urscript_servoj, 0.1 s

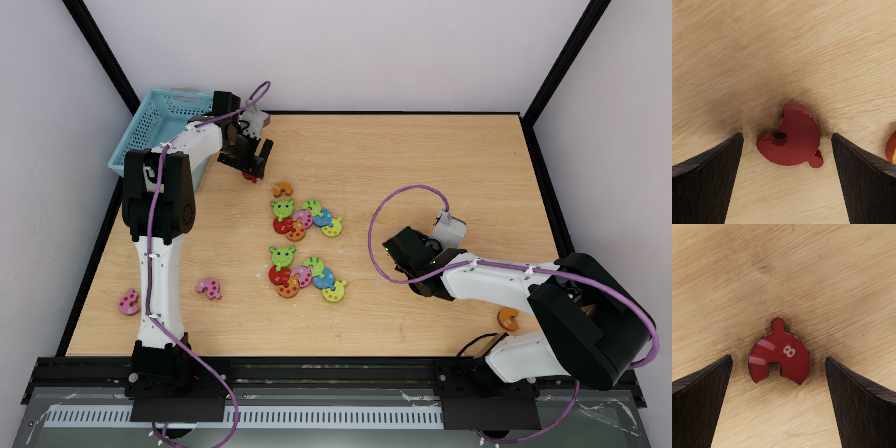R joints 40 83 30 -17 41 60, 243 -217 25, 62 -33 -71, -47 -88 0, 76. L joints -6 137 107 -32 11 18, 535 227 20, 44 -22 -87, -45 -89 0, 73. Camera -119 -3 849, 50 0 -86, 0 -100 0
servoj([0.6966, 1.4468, 0.5204, -0.2912, 0.7085, 1.0477]) # right
rq_move(38) # right
servoj([-0.1117, 2.3966, 1.8722, -0.5642, 0.1854, 0.3112]) # left
rq_move(47) # left

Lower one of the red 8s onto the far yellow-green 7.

servoj([0.6989, 1.4551, 0.5020, -0.2626, 0.7041, 1.0508]) # right
rq_move(40) # right
